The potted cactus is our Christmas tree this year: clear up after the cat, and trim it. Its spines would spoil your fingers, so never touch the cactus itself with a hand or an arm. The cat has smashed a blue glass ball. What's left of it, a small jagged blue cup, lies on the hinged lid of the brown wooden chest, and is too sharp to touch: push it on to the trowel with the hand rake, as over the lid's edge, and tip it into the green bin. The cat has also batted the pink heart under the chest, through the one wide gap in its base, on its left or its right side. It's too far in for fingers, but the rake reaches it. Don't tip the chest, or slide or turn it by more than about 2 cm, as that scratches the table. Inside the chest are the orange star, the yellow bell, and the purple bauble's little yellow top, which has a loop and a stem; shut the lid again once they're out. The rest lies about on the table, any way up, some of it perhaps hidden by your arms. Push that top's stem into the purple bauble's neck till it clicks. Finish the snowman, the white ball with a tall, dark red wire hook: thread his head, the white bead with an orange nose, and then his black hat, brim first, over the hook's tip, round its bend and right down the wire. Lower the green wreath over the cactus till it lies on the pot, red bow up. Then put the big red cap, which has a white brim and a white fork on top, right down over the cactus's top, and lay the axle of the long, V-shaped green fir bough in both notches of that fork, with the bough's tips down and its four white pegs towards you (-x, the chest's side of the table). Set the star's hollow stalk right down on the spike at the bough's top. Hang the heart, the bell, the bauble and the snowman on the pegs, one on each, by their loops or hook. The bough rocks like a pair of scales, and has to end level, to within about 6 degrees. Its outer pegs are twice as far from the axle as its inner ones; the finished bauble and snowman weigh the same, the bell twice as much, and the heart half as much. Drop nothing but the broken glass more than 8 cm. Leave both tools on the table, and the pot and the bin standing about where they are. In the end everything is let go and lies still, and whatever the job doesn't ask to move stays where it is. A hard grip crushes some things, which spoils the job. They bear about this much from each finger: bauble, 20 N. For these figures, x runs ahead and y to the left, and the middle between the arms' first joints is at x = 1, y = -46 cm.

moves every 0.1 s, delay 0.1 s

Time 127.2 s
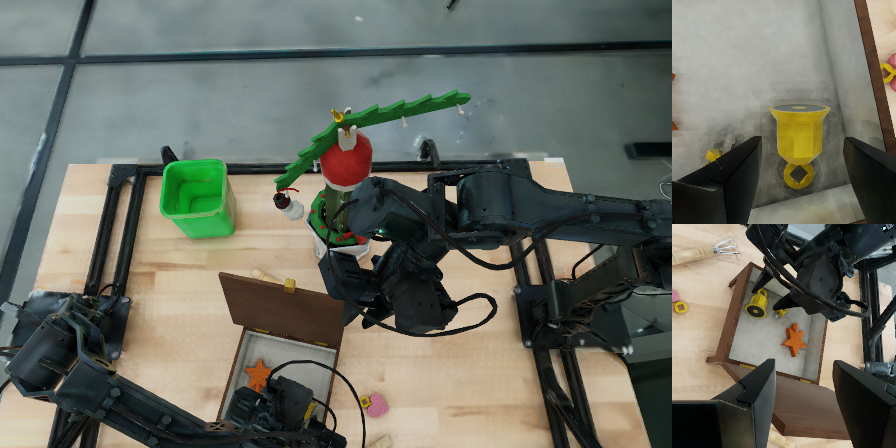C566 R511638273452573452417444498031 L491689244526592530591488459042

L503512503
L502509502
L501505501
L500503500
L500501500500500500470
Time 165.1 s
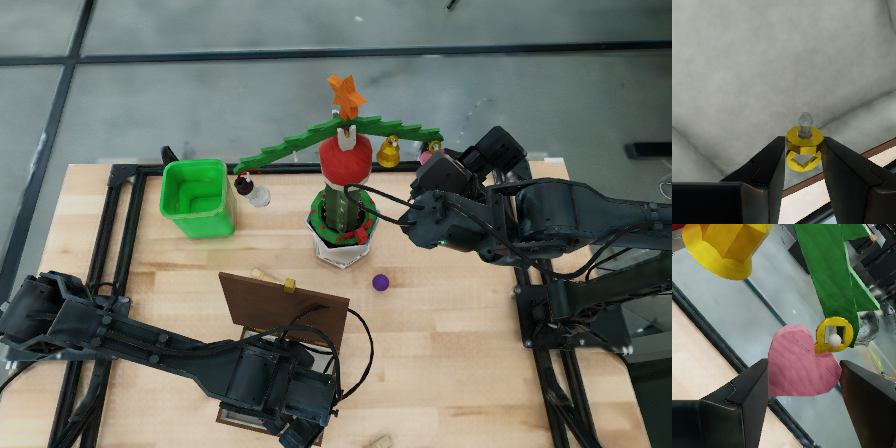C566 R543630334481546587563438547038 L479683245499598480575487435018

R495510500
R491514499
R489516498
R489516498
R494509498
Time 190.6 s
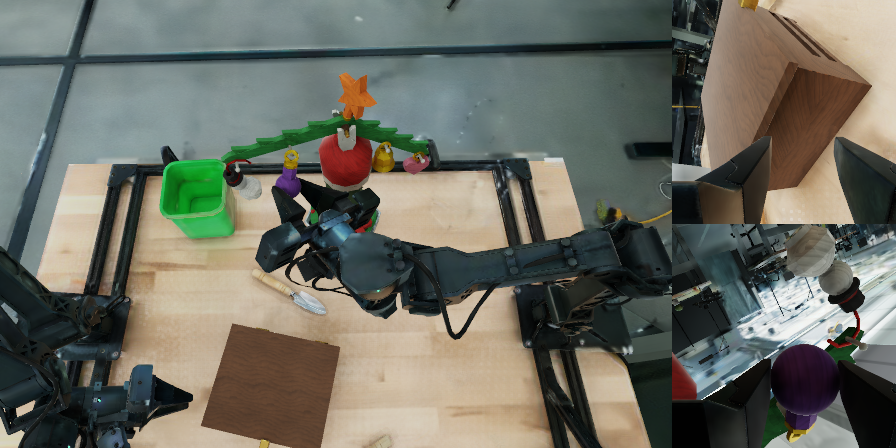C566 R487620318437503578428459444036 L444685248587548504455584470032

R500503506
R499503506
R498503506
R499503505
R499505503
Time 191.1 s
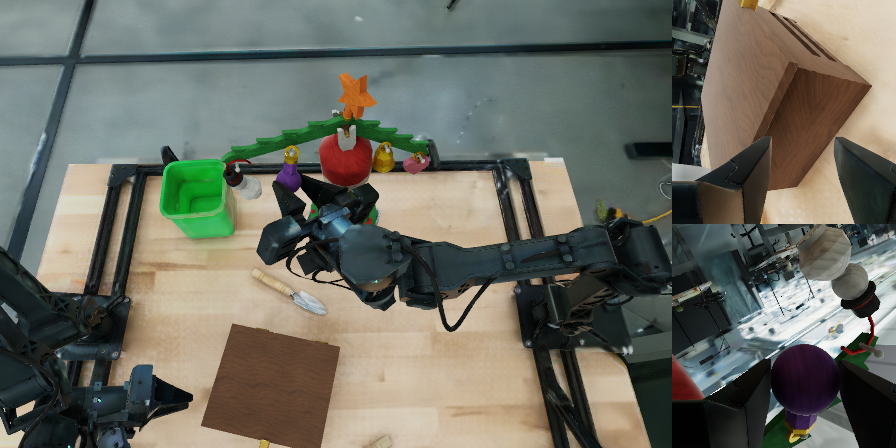C566 R487621321437503578428458444036 L444685248587548504455584470032

R502510502
R504516501
R503512501
R502504500
hold
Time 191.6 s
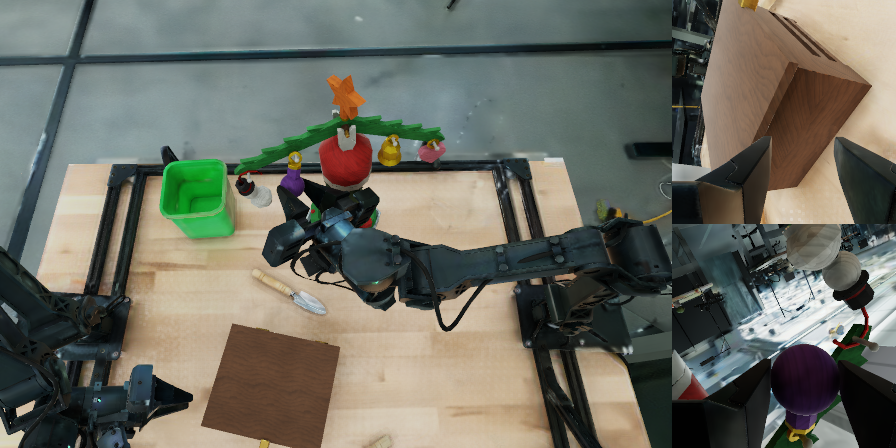C566 R488626322437504578428459444036 L444685248587548504455584470032

hold
hold
hold
hold
hold
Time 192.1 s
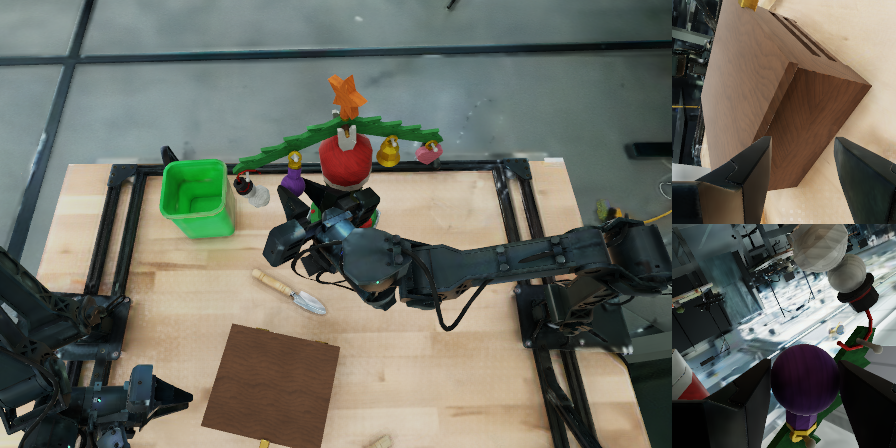C566 R488626322437504578428458444036 L444685248587548504455584470032

hold
hold
hold
hold
hold
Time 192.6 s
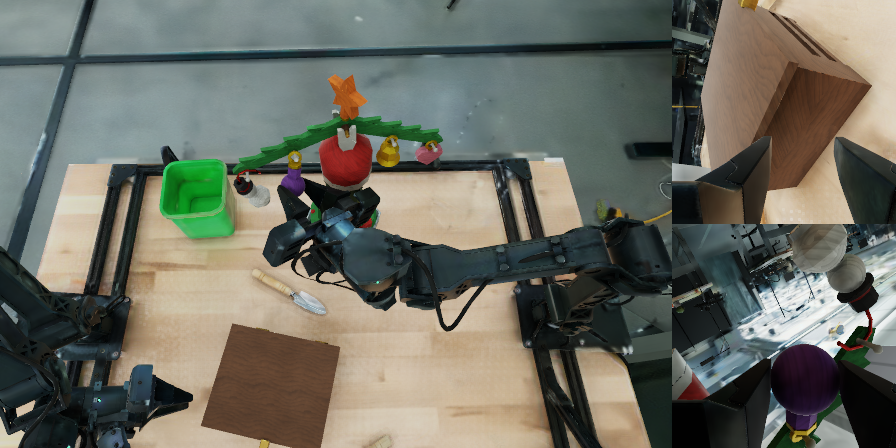C566 R488626322437504578428458444036 L444685248587548504455584470032

R500499500500500501514
R500500499500500500509
R502500497500500500512
R503499495500500500506
R507498488
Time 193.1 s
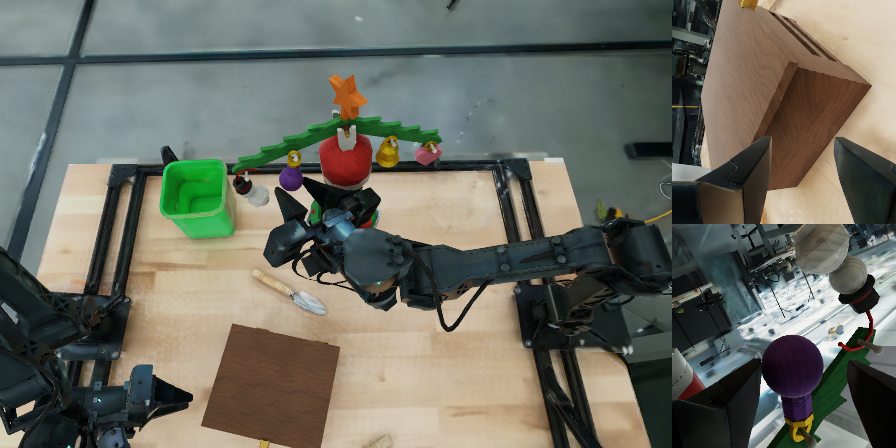C566 R488626321437503577429458444048 L444685248587548504455584470032

R510499484
R514499476
R517498471
R520497467
R521497467
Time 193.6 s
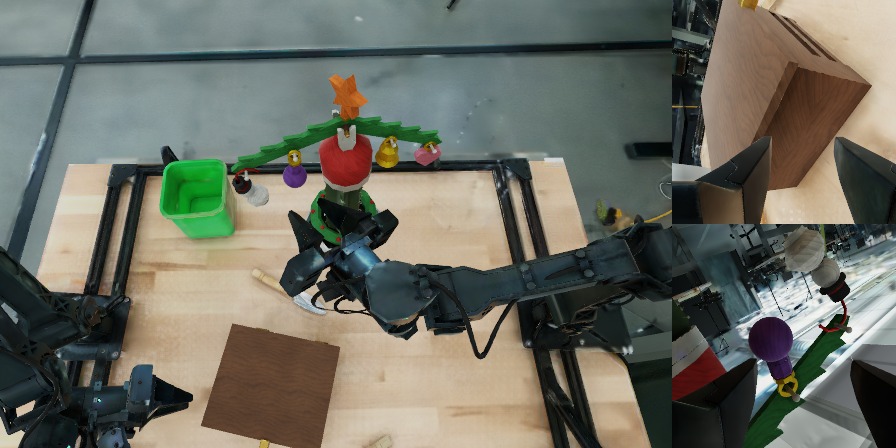C566 R495624310436503577429459443051 L444685248587548504455584470032

R517498473
R513499478
R507499490
R503499497
hold
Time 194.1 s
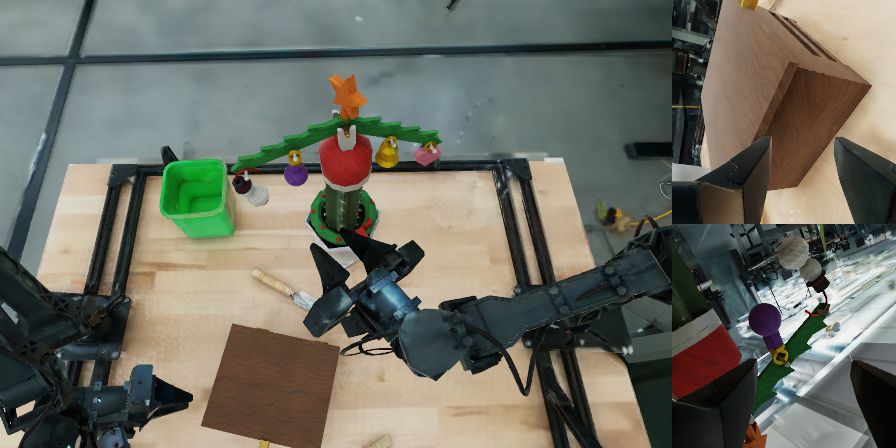C566 R502623300437503577429459443051 L444685248587548504455584470032

hold
hold
hold
hold
hold
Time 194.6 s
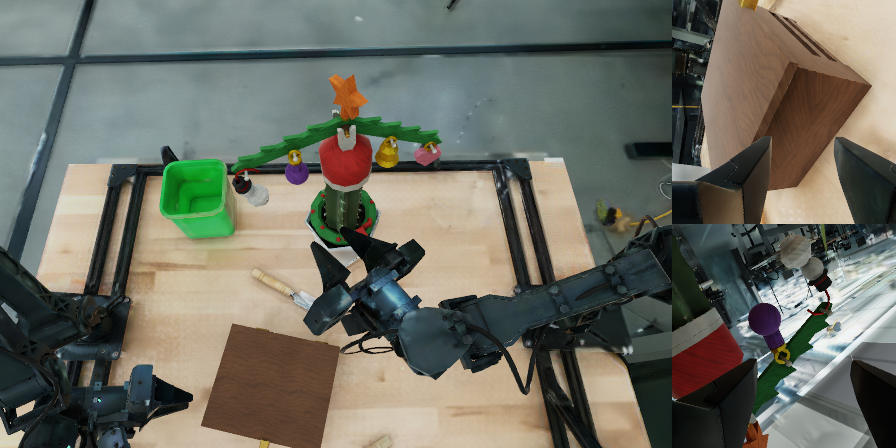C566 R502623300437503578429459443051 L444685248587548504455584470032

hold
hold
hold
hold
hold
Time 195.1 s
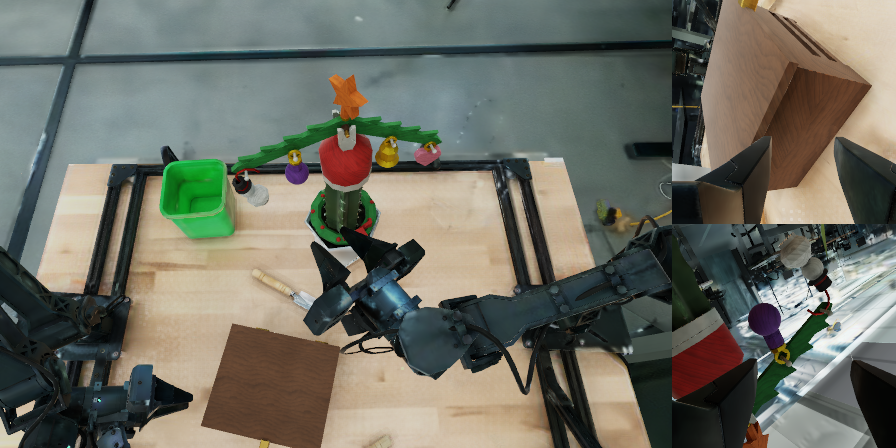C566 R502623300437503578429459443051 L444685248587548504455584470032

hold
hold
hold
hold
hold
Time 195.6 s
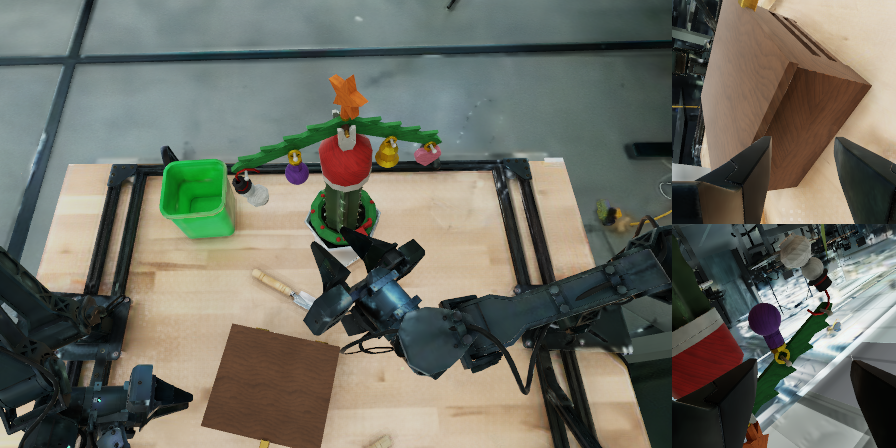C566 R502623300437503578429459443051 L444685248587548504455584470032

done
